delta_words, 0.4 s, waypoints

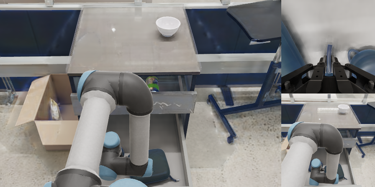R -123 1268 800, 2 98 20, -100 0 8, 9. Camera 829, 0 69 72, 100 0 0

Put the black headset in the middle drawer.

R up 1 away 1 tipaway 0 open 23
